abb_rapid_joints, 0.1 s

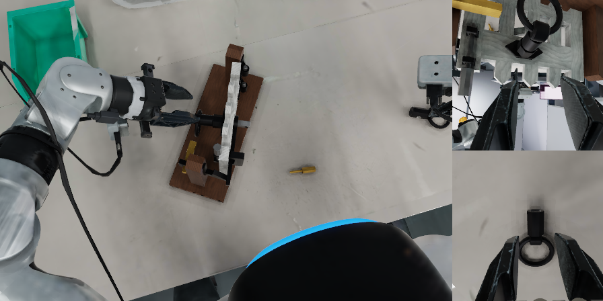R joints -59 -84 85 45 39 -9 68, 236 -377 49, 7 18 -98, 88 -47 -3, 29. L joints -106 54 -114 21 101 4 61, 316 32 149, -9 -75 -66, 100 -9 -4, 32. Camera 91 48 675, 27 -8 -96, -30 -95 0
T_ROB_R: MoveAbsJ [-58.8,-83.9,84.7,44.6,38.7,-9.4,67.8], vmax, fine, tool0;
T_ROB_R: g_MoveTo 29.4;
T_ROB_L: MoveAbsJ [-106.0,54.3,-113.9,20.6,101.2,3.8,61.0], vmax, fine, tool0;
T_ROB_L: g_MoveTo 31.6;

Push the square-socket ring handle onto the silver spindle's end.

T_ROB_R: MoveAbsJ [-58.2,-83.6,85.1,46.1,38.0,-9.3,67.1], vmax, fine, tool0;
T_ROB_R: g_MoveTo 29.8;
T_ROB_L: MoveAbsJ [-103.8,46.1,-113.5,37.1,108.5,14.1,74.9], vmax, fine, tool0;
T_ROB_L: g_MoveTo 32.3;
